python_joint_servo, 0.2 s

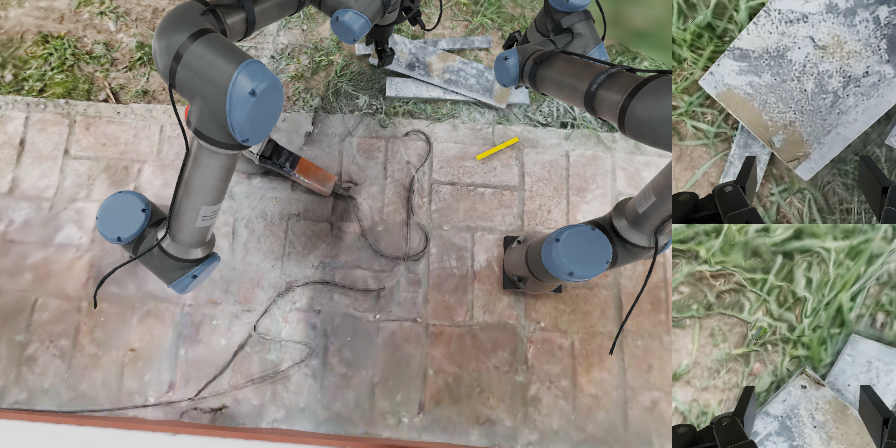R joints -68 -107 -119 -44 90 83, 511 -414 39, 1 0 -100, -88 -47 0, 71. L joints -123 -132 -76 -61 90 27, 539 -37 43, 1 0 -100, -88 -48 0, 69. Camera -171 22 1122, 21 1 -98, 8 -100 1
right.servo_j([-1.191, -1.866, -2.074, -0.767, 1.568, 1.441])
right.gripper.move(0.071)
left.servo_j([-2.153, -2.308, -1.326, -1.071, 1.575, 0.472])
left.gripper.move(0.069)

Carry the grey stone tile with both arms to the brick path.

right.servo_j([-1.192, -1.879, -2.080, -0.748, 1.568, 1.440])
right.gripper.move(0.070)
left.servo_j([-2.153, -2.321, -1.336, -1.052, 1.575, 0.473])
left.gripper.move(0.070)
